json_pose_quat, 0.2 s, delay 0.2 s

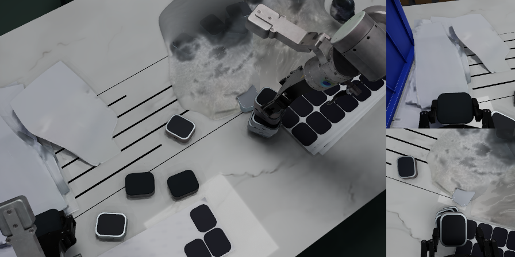R 452 -287 130, 37 15 -92, 41 -91 1, 61. L 442 197 94, 80 -5 -60, -7 -100 0, 58. Camera 155 65 864, 38 -21 -90, -49 -87 0
{"right": {"position": [0.452, -0.287, 0.130], "rotation": [0.037, -0.956, -0.208, -0.201], "gripper": 0.061}, "left": {"position": [0.442, 0.197, 0.094], "rotation": [0.016, 0.894, -0.030, 0.447], "gripper": 0.058}}

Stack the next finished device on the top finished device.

{"right": {"position": [0.453, -0.281, 0.106], "rotation": [0.037, -0.961, -0.200, -0.188], "gripper": 0.021}, "left": {"gripper": 0.016}}
